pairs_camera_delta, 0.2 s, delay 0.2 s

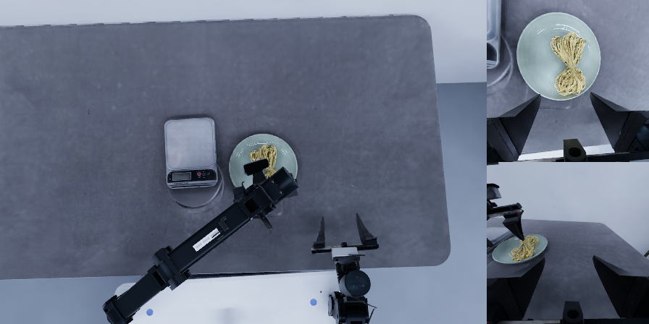R 259 156 1217, -7 -92 38, 100 -9 -3, 88. L 65 74 1250, 12 -9 99, 95 -28 -14, 88. Camera 1341, 0 -14 -99

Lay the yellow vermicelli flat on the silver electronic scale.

R: position x=+0 y=+0 z=+0 | L: position x=+12 y=-10 z=+39 rotation rx=+2.2 ry=+0.9 rz=+9.6
